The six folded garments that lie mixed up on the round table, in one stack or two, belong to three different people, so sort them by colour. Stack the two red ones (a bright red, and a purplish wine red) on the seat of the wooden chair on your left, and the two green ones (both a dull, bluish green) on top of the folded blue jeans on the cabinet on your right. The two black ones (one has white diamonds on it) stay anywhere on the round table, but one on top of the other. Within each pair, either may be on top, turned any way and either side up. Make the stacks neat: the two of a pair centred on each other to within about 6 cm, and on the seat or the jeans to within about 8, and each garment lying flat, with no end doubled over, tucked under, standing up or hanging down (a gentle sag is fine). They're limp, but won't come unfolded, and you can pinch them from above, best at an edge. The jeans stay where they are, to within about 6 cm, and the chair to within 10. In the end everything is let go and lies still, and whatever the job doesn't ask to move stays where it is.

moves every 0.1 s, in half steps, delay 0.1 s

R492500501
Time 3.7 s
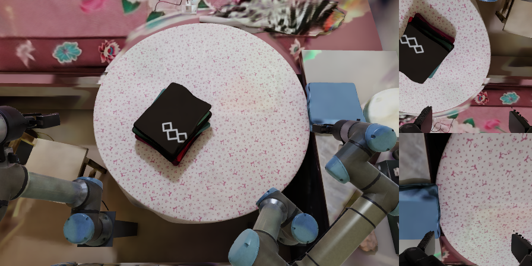C570 R628739345499589546400500499088 L401661317500587549400501499088

R483500499500498500500
R460502501499494498500
R443504500497492497500
R413506500496488495500
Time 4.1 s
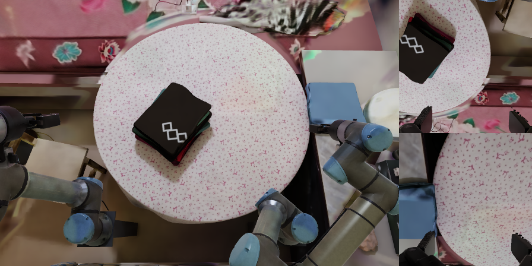C570 R624740346499589546400500497088 L401661317500587549400501499088

R399506500496488495500
R372508501496484495500
R357510502494482494500
R344512500494478494500
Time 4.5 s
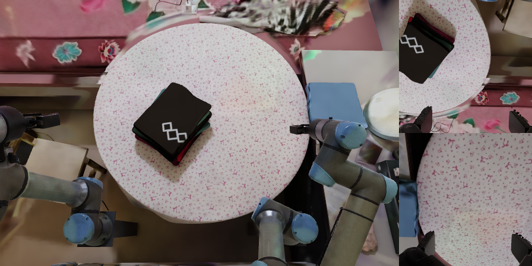C570 R604741346498590543401504488088 L401661317500587549400501499088

R342508500493478492500
R340508501496478493500
R340508501493480492500
R342510500494480494500
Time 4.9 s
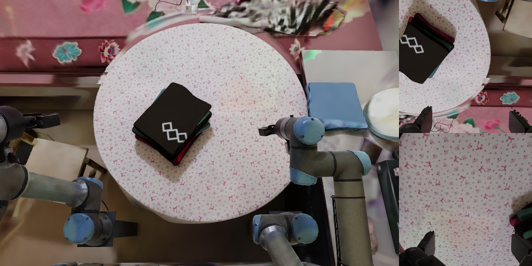C570 R571743345496592539404508472088 L401661317500587549400501499088

R340508501493480492500
R340510501496478493500
R340508501496478493500
R342510500494478494500
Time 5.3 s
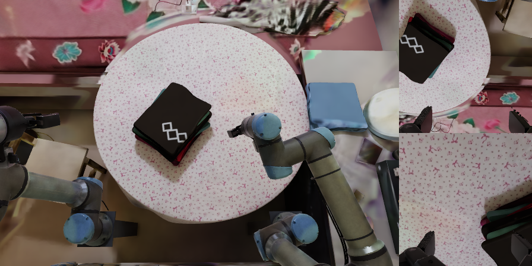C570 R545745345496594535409511461088 L401661317500587549400501499088

R340510501493480492500
R340510501493480492500
R340510501495480491500
R342510500494478494500
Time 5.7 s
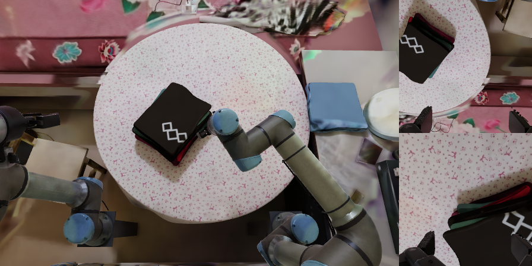C570 R512746346496595530416514447088 L401661317500587549400501499088

R342512500494478494500
R340510501494478494500
R340512501495478491500
R342512500495480491500
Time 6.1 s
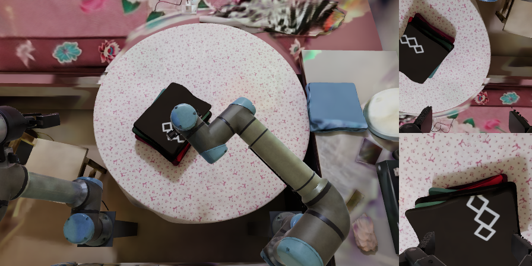C570 R482748346496596526425515435088 L401661317500587549400501499088

R346512501493480492500
R361510500494482494500
R375510500494482494500
R403510499496486495500
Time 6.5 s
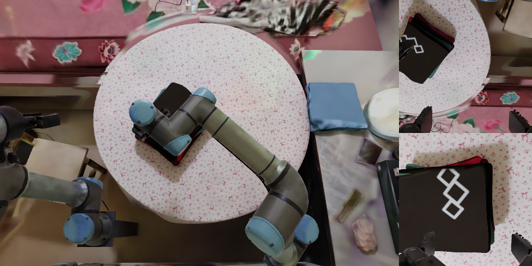C570 R456750346498597522434516426088 L401661317500587549400501499088

R418508500497488497500
R448506501499494498500
R464504499499496498500
R485504499
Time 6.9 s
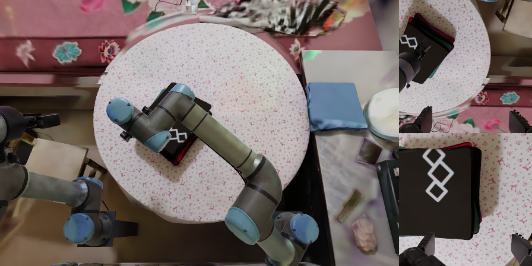C570 R445750346499598521439516423088 L401661317500587549400501499088

R494502500
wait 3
R499508503
R499516504497500499500
R499538509497500497500
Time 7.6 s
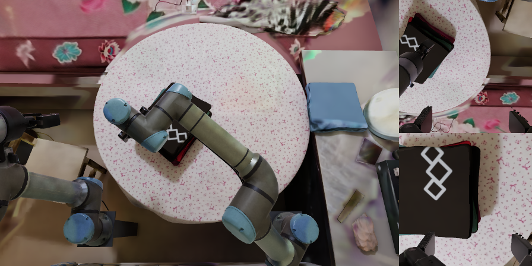C570 R444752346499598521439516423088 L401661317500587549400501499088

R496554514496498495500
R494582521496498493500
R494598525495498491500
R495616529494500489500
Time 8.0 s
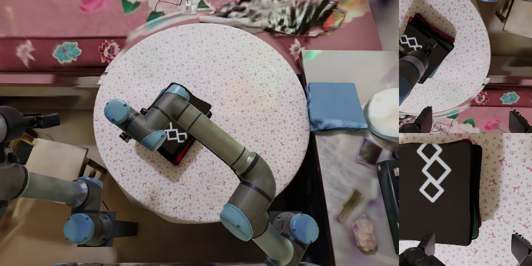C570 R443765349503598518440516422088 L401661317500587549400501499088

R493620530494500489500
R495618529495500491500
R496610525495500491500
R498592518496500493500
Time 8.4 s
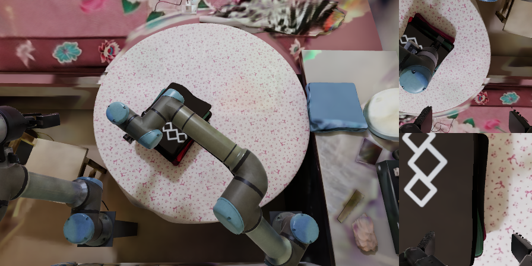C570 R442785354508599515441517421088 L401661317500587549400501499088

R496578514496500495500
R499554509
R499542504
R501524502
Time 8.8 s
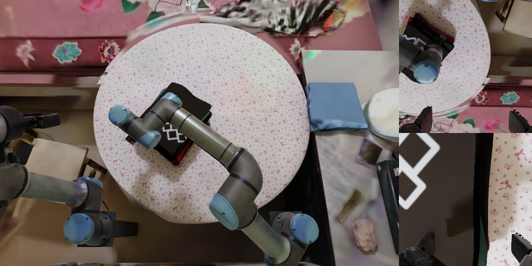C570 R442796356511599514441517421088 L401661317500587549400501499088

R500516500
R500510500
R500506500
hold
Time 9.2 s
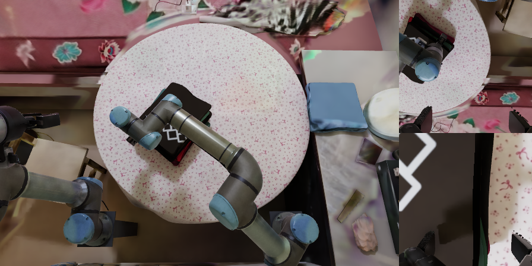C570 R442799356511599513441517421088 L401661317500587549400501499088

hold
R500502500500498500460
R500502500500498500460
R500502500500500500460
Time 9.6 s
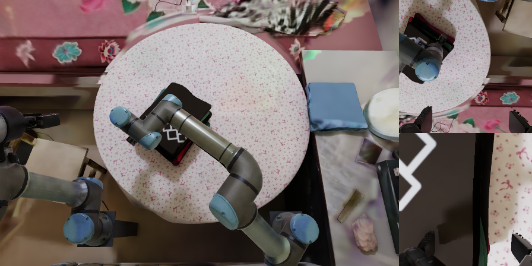C570 R442799356511599513442517421080 L401661317500587549400501499088

R500498500500500500460
R500498500500500500460
R500500500500500500460
R500500500500500500464
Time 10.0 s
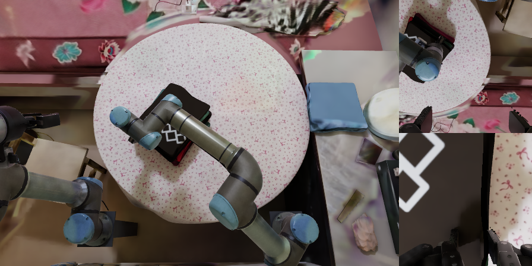C570 R442799356511599513442517421032 L401661317500587549400501499088

R501500502500500500473
R501500502500500500473
R501500502500500500473
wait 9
R501490497500500500540
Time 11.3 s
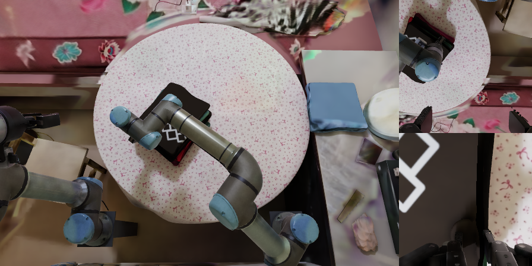C570 R442799356510599513442517421027 L401661317500587549400501499088

R501480497500502500540
R499480498500502500540
R498486501501502502540
R500496500500500500530
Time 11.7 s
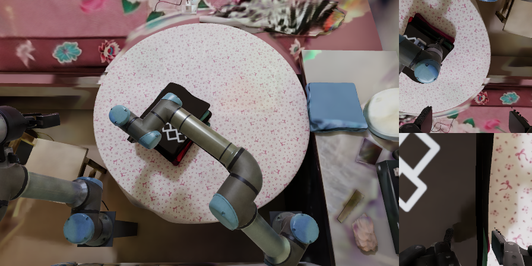C570 R442796356511599513441517421054 L401661317500587549400501499088

R499500498500500500517
R499494498500500500505
hold
R499504498
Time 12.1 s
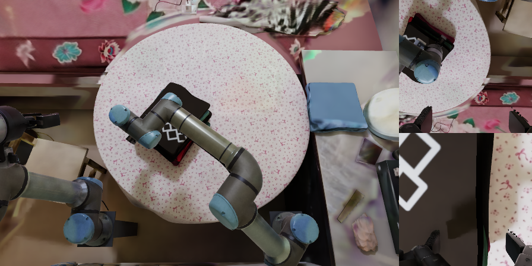C570 R442796356511599513441517421077 L401661317500587549400501499088

R499510498
R499510498500500500460
R500504500500500500460
R500500500500500500460
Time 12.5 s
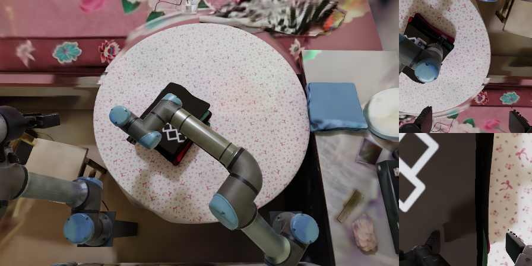C570 R442798356511599513441517421069 L401661317500587549400501499088

R500500500500500500460
R500500500500500500460
R500500500500500500463
R500500500500500500476
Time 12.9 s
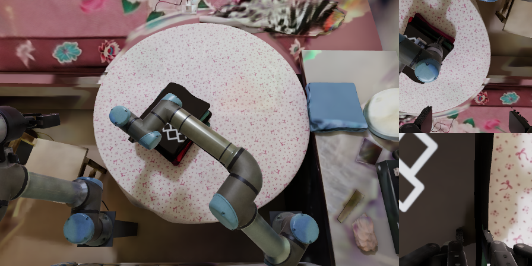C570 R442798356511599513441517421010 L401661317500587549400501499088

R500500500500500500491
R500500500500500500491
R500500500500500500491
hold
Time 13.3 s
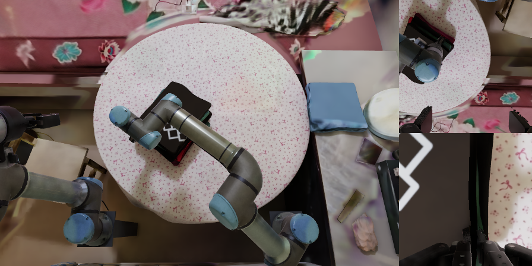C570 R442798356511599513441517421010 L401661317500587549400501499088

hold
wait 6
R502492499
R504484499
R510462499
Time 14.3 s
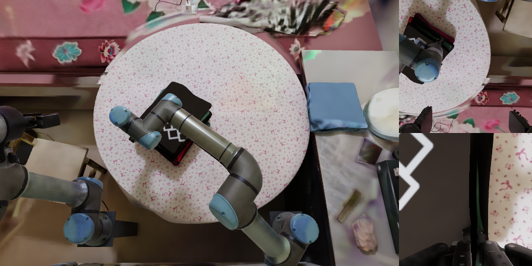C570 R442798356511599513441517421010 L401661317500587549400501499088

R513440502
R520414502
R523398501
R531380498503500501491
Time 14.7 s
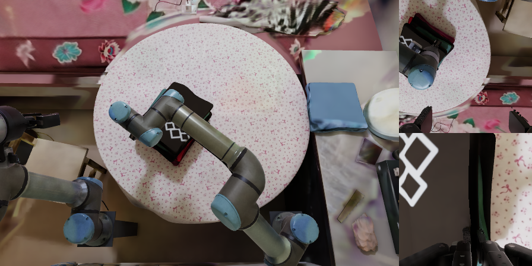C570 R445784356511599513441517421010 L401661317500587549400501499088

R537374498
R550370498504500505491
R559370499504498507491
R575370496507498508491
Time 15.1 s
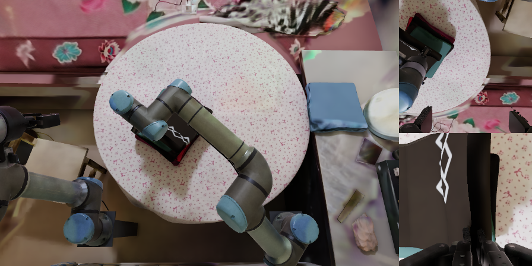C570 R452765355510598514441517421010 L401661317500587549400501499088

R583374495507500508491
R595376495508500510491
R598376497508500512491
R600376496509500514491
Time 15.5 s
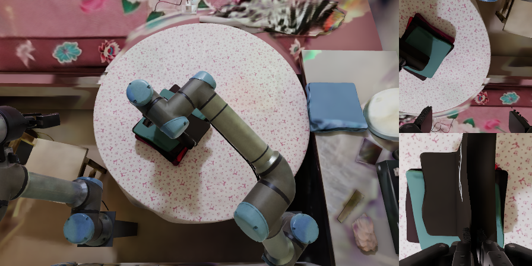C570 R470739355503598519440517422009 L401661317500587549400501499088

R599376494511500513491
R601376493511500513491
R601376493510500511491
R595384495508500512491
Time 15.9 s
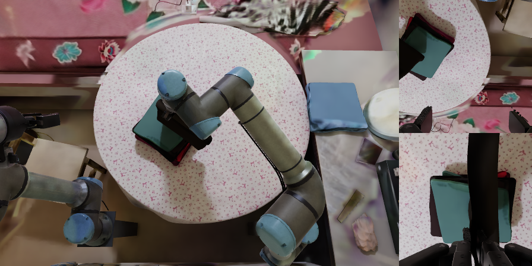C570 R486720354496597525439518423009 L401661317500587549400501499088

R589392495508500510491
R573410497508498510491
R560424497505500509491
R539450497504500505491
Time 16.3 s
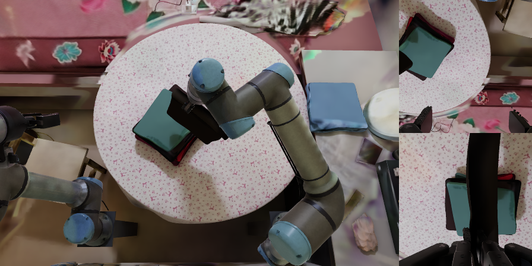C570 R503700353490595529438517423009 L401661317500587549400501499088

R527466497
R510484499
R506490498
R499494498
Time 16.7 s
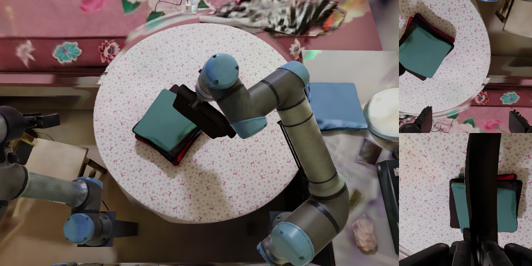C570 R506697353489595530437517424009 L401661317500587549400501499088

R500496500
R500496500
hold
hold
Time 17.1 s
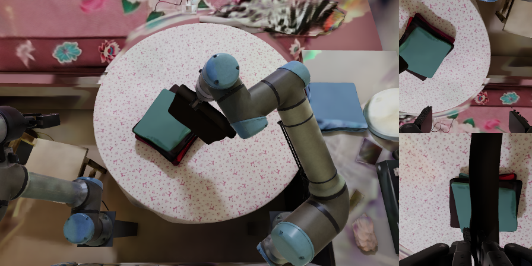C570 R506696353489595530437517424009 L401661317500587549400501499088

hold
hold
hold
hold
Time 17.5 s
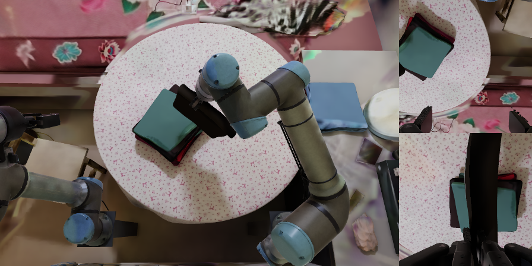C570 R506696353489595530437517424009 L401661317500587549400501499088

hold
hold
hold
hold
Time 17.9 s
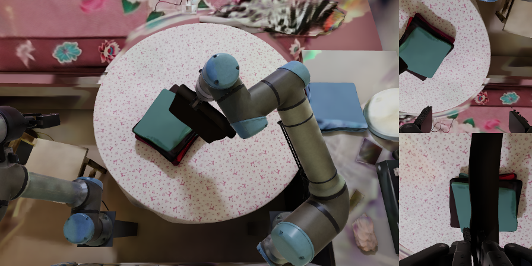C570 R506696353489595530437517424009 L401661317500587549400501499088

hold
hold
hold
R504500505501496502491
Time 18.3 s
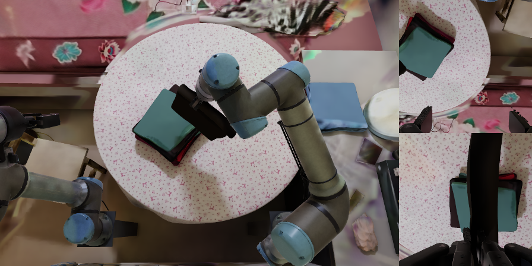C570 R506696353489595530437517424009 L401661317500587549400501499088

R508500510501494504491
R520500523499488503491
R528502533498484501491
R542502549500478500491
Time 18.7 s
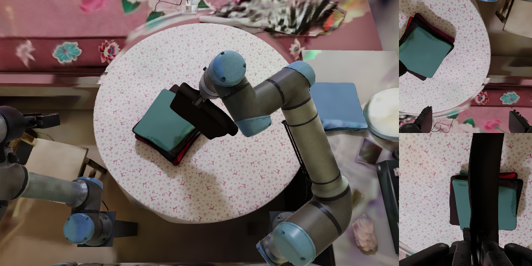C570 R509695357485594529442516420009 L401661317500587549400501499088

R549504557500474500491
R565502573500466500491
R572502583499460498491
R584510598500452500491
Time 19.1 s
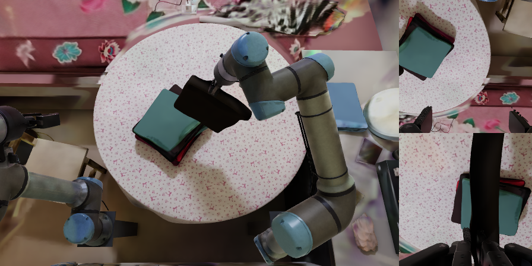C570 R518696367481594527457516411009 L401661317500587549400501499088

R587516604500448500492
R590532605500444500491
R587542602499444498492
R579562592499442498492
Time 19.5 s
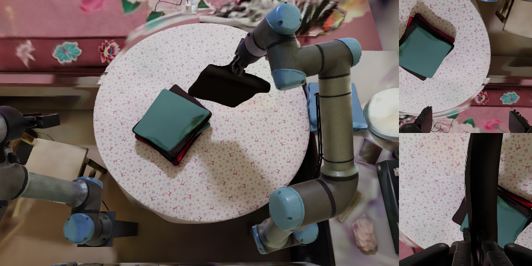C570 R534699386473594520488517402009 L401661317500587549400501499088

R574574587500442500492
R563596576500442500492
R560608571498444501492
R552622548498446501492
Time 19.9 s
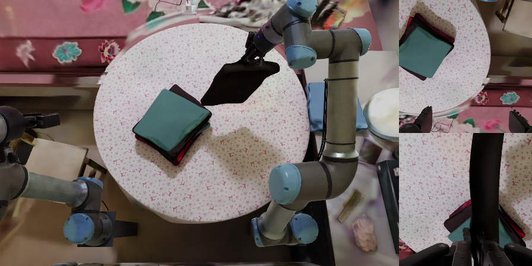C570 R548712401468594509525518405009 L401661317500587549400501499088

R551628532498450501492
R547628507500456500492
R548620492500462500492
R551612468500470500492
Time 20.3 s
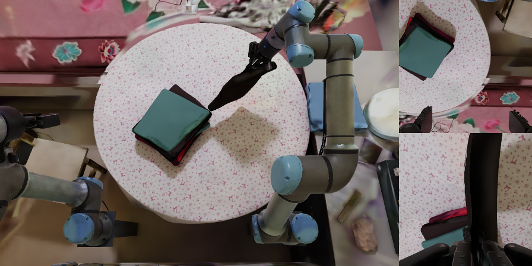C570 R558738406467594497555517418009 L401661317500587549400501499088

R553604457500474500492
R556592435499480498492
R559586425499484498492
R561578406500492494492
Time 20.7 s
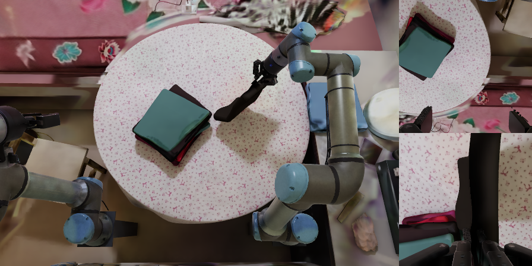C570 R568756395468594493566517427009 L401661317500587549400501499088

R562574397499496492492
R562572389499498485492
R564576390498498482492
R563580392498498475492
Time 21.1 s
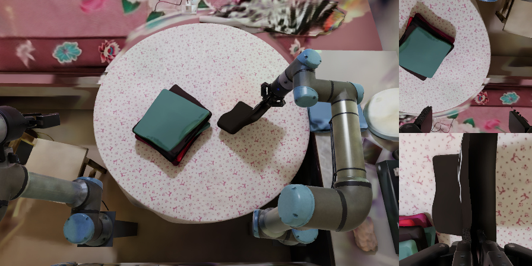C570 R578768378474596492569513428009 L401661317500587549400501499088

R564582394497498473492
R561584397497496472492
R559588400497496472492
R554592404497496472492
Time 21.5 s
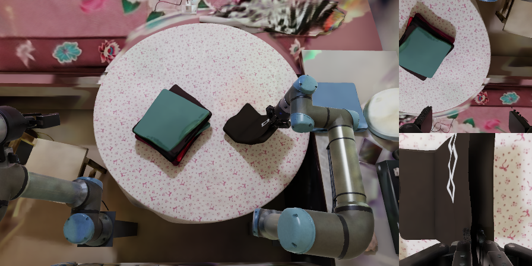C570 R591785357493599490571498430009 L401661317500587549400501499088

R553592406497498473492
R549592412497498478492
R548594416496498482492
R542592425498498488492
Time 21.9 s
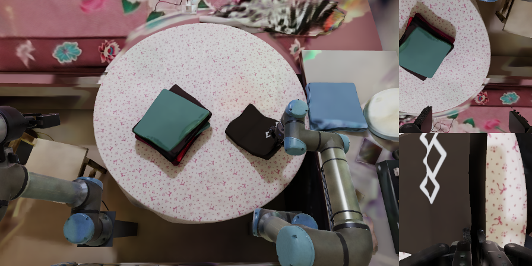C570 R600801341508599489571486431009 L401661317500587549400501499088

R538590432499500492492
R530580444
R526574451
R521562461
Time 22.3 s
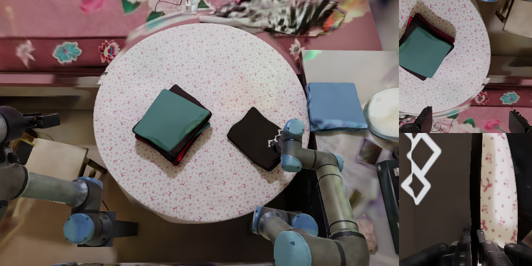C570 R606815331512599489571484431009 L401661317500587549400501499088

R517556469
R511542477
R507536483
R505524490
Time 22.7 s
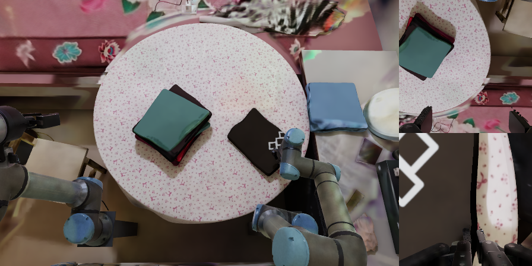C570 R609825326512599489571484431009 L401661317500587549400501499088

R502518493
R501508496497500499522
R499504496497500499522
R499502496498500501522
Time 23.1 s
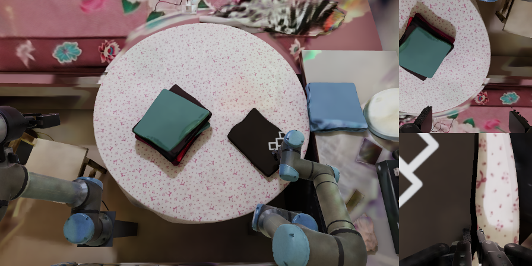C570 R609826325512599489571483431014 L401661317500587549400501499088

R499500498500500500512
hold
hold
hold
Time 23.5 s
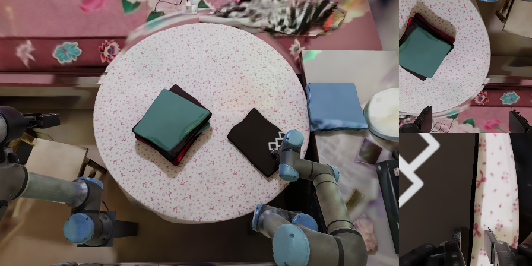C570 R609826325512599489571483431031 L401661317500587549400501499088

hold
hold
hold
R501492497500500500540
R501484497500500500540
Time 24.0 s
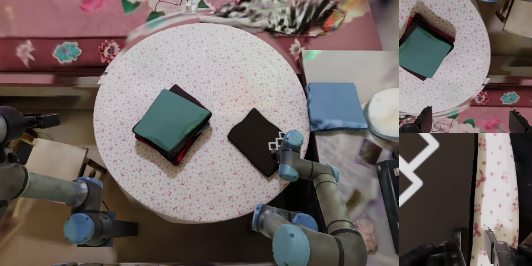C570 R609826325512599488571483431031 L401661317500587549400501499088

R494466502500502500540
R487454504500502500540
R465440508503508501531
R450436508505510503519
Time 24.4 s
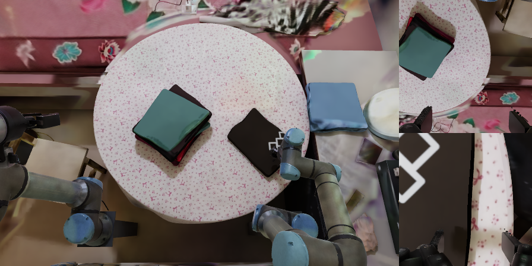C570 R607819325512599488569483430082 L401661317500587549400501499088

R422430513505518503506
R408428514505520503500
R381432517508526504500
R368442517510530505500
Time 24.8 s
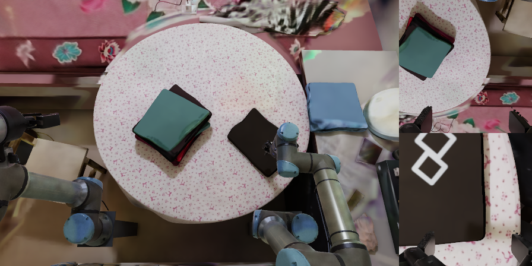C570 R591806327509599490560487421088 L401661317500587549400501499088

R356450517510534505500
R354452517508534506500
R352452518508532506500
R352452518508532506500
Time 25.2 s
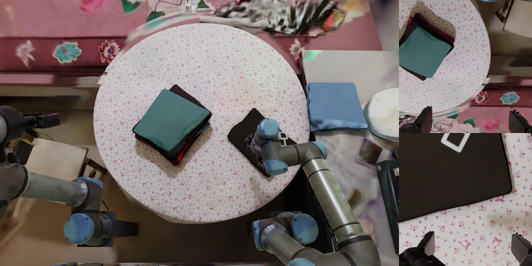C570 R564798330504600494542493410088 L401661317500587549400501499088

R352454518508532506500
R352454518508534506500
R352454518508534506500
R350452519510534505500
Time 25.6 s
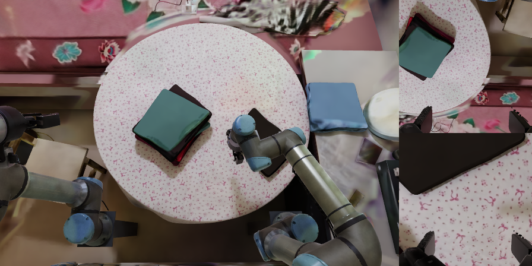C570 R540790333500600499525499403088 L401661317500587549400501499088

R350452519510534505500
R353454520510534505500
R355454519508532504500
R354454517508532504500
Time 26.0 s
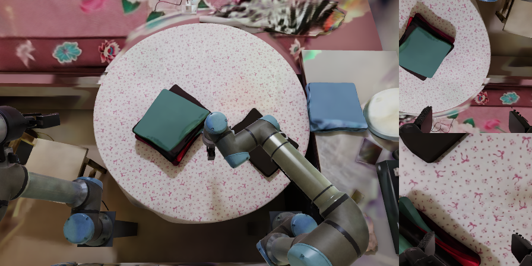C570 R513782337497600505503505400088 L401661317500587549400501499088

R352454518508532506500
R352454518508534506500
R352454518508534506500
R351454516508534504500
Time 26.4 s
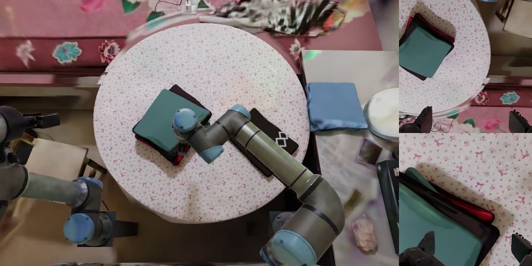C570 R486773340496599511482510402088 L401661317500587549400501499088

R356456517510532505500
R358456516509532503500
R372460515508530504500
R384464514506526504500
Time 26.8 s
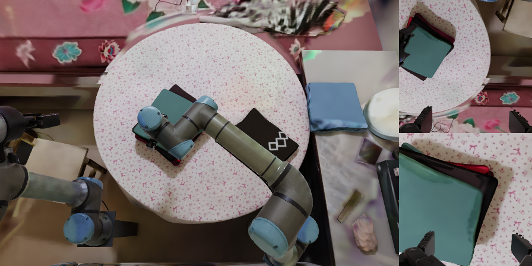C570 R456764344497598518459515410088 L401661317500587549400501499088

R411474511506520504500
R427478508505516503500
R453486505503510501500
R467490503501508502500
